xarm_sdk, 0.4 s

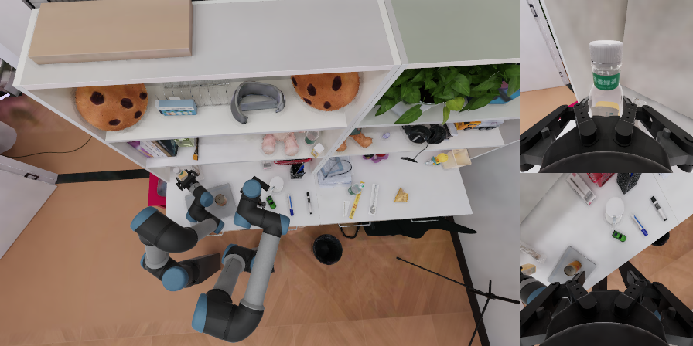R 331 -224 330, 0 2 -100, -68 -73 -1, 85. L 582 190 136, 71 58 -41, 63 -78 -1, 58. Camera 123 -230 1553, 27 -4 -96, -14 -99 0
right.set_servo_cartesian([331.5, -224.0, 329.7, -179.2, 0.6, -42.8])
right.set_gripper_position(850)
left.set_servo_cartesian([581.8, 190.2, 135.9, -179.1, -66.0, 38.1])
left.set_gripper_position(581)

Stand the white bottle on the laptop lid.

left.set_servo_cartesian([556.2, 178.6, 157.5, -179.6, -66.1, 24.0])
left.set_gripper_position(188)
